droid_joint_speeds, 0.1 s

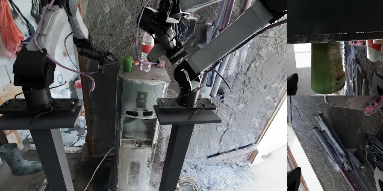R joints 42 51 32 -53 56 -74, 209 -226 165, 69 -49 -54, 73 46 51, 89. L joints -6 142 95 -21 71 -111, 467 22 50, 3 -95 -31, 100 2 4, 90. Camera -415 -1 286, 88 -16 -46, -14 -99 7

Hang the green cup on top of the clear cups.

[0.02, 0.04, 0.01, -0.01, 0.16, 0.04, 0.00, 0.00, 0.00, 0.00, 0.01, -0.01, 0.00, 0.00]
